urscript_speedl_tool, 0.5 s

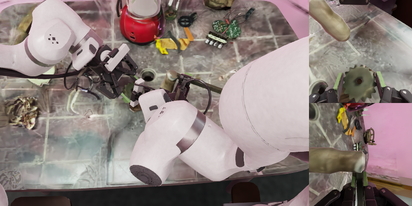R 114 704 404, 33 40 86, 16 -92 37, 14. L -36 794 409, 68 61 -41, -52 1 -85, 65. Camera 854, 3 90 42, 100 -4 0

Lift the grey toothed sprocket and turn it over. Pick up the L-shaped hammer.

speedl(in_tool([-0.046, -0.017, 0.088, 0.64, -0.24, 0.19]), a=5) # right
rq_move(254) # right
speedl(in_tool([0.038, 0.010, -0.039, 0.33, 0.55, -0.39]), a=5) # left
rq_move(184) # left
